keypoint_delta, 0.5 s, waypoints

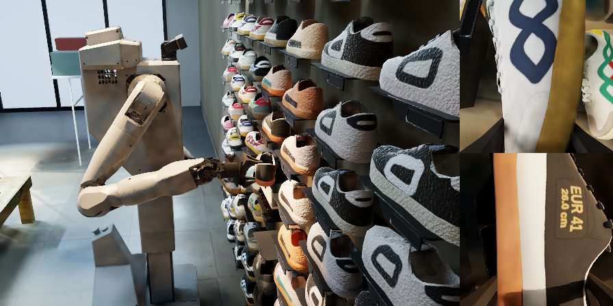R 106 583 1404, 93 14 33, 17 -98 -5, 68. L -29 764 1848, 88 -4 -47, -4 99 -15, 47. Camera 949, 0 34 94, 100 0 0

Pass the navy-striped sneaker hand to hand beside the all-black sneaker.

R500500502495518504501484502 L502498500501460505497540493
